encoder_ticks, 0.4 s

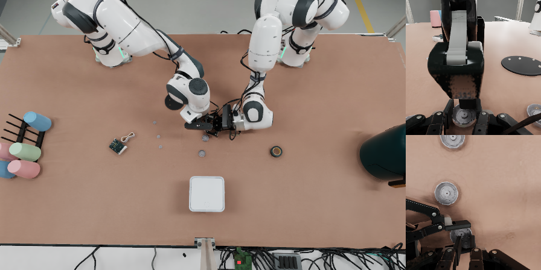R joints 36 42 16 -97 -14 137 62, 424 -4 34, -1 -1 -100, -5 -100 1, 17. L joints -60 50 25 -114 -125 106 153, 430 2 14, -5 -94 -34, -100 5 0, 35. Camera 855 22 1061, -33 -1 -94, -1 100 -1
2459,2522,2225,949,1886,3603,2753,17,1362,2622,2330,754,626,3251,3784,35

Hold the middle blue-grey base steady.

2467,2546,2218,977,1886,3601,2752,0,1361,2622,2331,753,625,3251,3784,0
